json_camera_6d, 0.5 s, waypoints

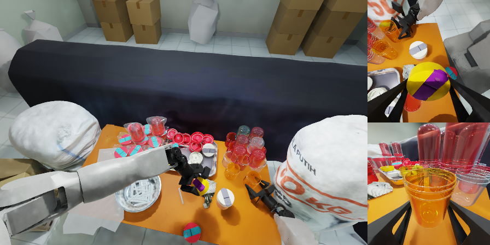R 378 333 916, -50 -59 63, 87 -38 32, 72. L 71 283 742, 57 73 38, -37 64 -67, 80. Base. Camera 965, 0 -66 -75
{"right": {"position": [0.378, 0.333, 0.916], "rotation": [-0.049, -0.711, -0.701, 0.867, -0.379, 0.324], "gripper": 0.072}, "left": {"position": [0.071, 0.283, 0.742], "rotation": [0.733, -0.245, -0.634, -0.368, 0.641, -0.673], "gripper": 0.080}, "base": [0.000, 0.000, 0.000]}

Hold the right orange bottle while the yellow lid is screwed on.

{"right": {"position": [0.378, 0.372, 0.869], "rotation": [-0.055, -0.713, -0.699, 0.871, -0.376, 0.315], "gripper": 0.031}, "left": {"position": [0.071, 0.284, 0.742], "rotation": [0.733, -0.247, -0.634, -0.366, 0.642, -0.674], "gripper": 0.039}, "base": [0.000, 0.000, 0.000]}
